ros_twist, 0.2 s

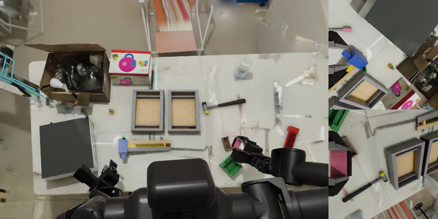R 265 -293 164, 61 30 -74, 78 -38 49, 44. L 180 261 211, 66 8 -75, 56 -72 42, 28. Camera 36 23 1308, 33 0 -94, -3 -100 -1

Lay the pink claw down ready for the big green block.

right_twist: {linear: {x: 0.063, y: 0.078, z: 0.013}, angular: {x: -0.05, y: -0.29, z: 0.28}}
right_gripper: {position: 0.000}
left_twist: {linear: {x: 0.116, y: -0.027, z: 0.036}, angular: {x: -0.41, y: 0.04, z: -0.06}}
left_gripper: {position: 0.045}
